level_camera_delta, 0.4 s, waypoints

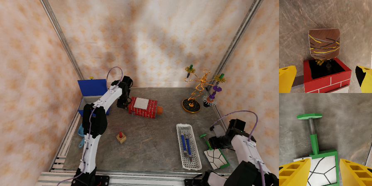R 457 739 281, 11 95 28, 98 -15 13, 45. L -126 702 592, -8 93 36, 21 -34 92, 92. Camera 823, -1 72 69, 100 1 0

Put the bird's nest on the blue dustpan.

R499501500501500500501 L494507504501495506501
